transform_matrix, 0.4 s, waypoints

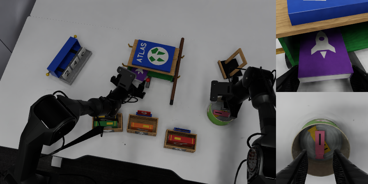R 385 -284 108, 1 9 -100, 100 0 1, 30. L 457 53 34, 79 -28 -54, -33 -94 0, 65. Camera 30 -37 944, 38 7 -92, 19 -98 0
right matrix: -0.004 1.000 0.005 0.385 0.995 0.003 0.095 -0.284 0.095 0.006 -0.995 0.108; gripper: 0.030
left matrix: 0.507 -0.333 0.795 0.457 -0.176 -0.943 -0.283 0.053 0.844 0.003 -0.537 0.034; gripper: 0.065

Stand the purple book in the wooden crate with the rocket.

right matrix: -0.002 1.000 -0.001 0.385 0.996 0.002 0.092 -0.283 0.092 -0.001 -0.996 0.107; gripper: 0.029
left matrix: 0.533 -0.339 0.775 0.454 -0.192 -0.941 -0.279 0.054 0.824 -0.001 -0.567 0.046; gripper: 0.024
